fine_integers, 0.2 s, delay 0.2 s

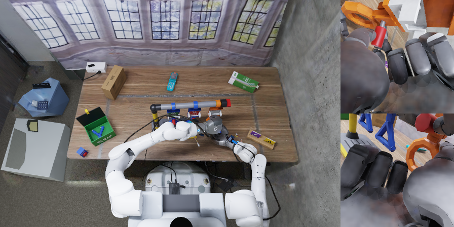R 501 -200 134, 75 55 36, 4 -58 81, 68, tips -62 -120 240, -62 -205 240, -21 -141 139, -5 -146 136, 10 -155 126. L 473 -207 180, 74 -18 -65, 0 -97 26, 15, tips -42 151 224, -44 176 225, -19 148 133, 3 148 132, 18 157 122. Camera -38 34 1387, 43 1 -90, -1 -100 -2
50120,-20001,13387,10690,12030,22864,6792,-6218,-12034,24013,-6212,-20469,23976,-2117,-14120,13862,-547,-14608,13600,970,-15539,12605,47277,-20668,18021,26490,1518,11747,1471,-4218,15134,22385,-4420,17635,22480,-1896,14775,13316,256,14821,13214,1838,15667,12164

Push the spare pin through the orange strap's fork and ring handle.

50135,-19983,13427,10696,12022,22851,2475,-6222,-12021,24012,-6199,-20447,23979,-2118,-14120,13861,-546,-14607,13601,970,-15539,12605,48997,-20555,18043,26495,1539,11807,0,-4223,15118,22393,-4416,17625,22476,-1896,14775,13315,255,14823,13212,1837,15667,12164
